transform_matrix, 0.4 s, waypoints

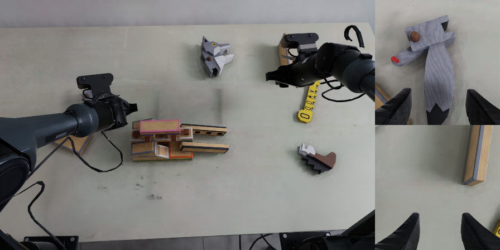R 439 -295 107, 43 6 -90, 9 -100 -2, 39. L 364 210 62, 46 33 -82, 29 -93 -21, 55. Camera 4 0 717, 44 -3 -90, -2 -100 2
right matrix: 0.900 0.091 0.425 0.439 0.072 -0.996 0.061 -0.295 0.429 -0.024 -0.903 0.107; gripper: 0.039
left matrix: 0.839 0.293 0.459 0.364 0.146 -0.933 0.330 0.210 0.525 -0.210 -0.825 0.062; gripper: 0.055

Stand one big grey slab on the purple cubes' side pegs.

right matrix: 0.864 -0.032 0.503 0.463 -0.032 -0.999 -0.007 -0.328 0.503 -0.010 -0.864 0.111
left matrix: 0.838 0.294 0.460 0.364 0.146 -0.933 0.330 0.210 0.526 -0.210 -0.825 0.062; gripper: 0.057
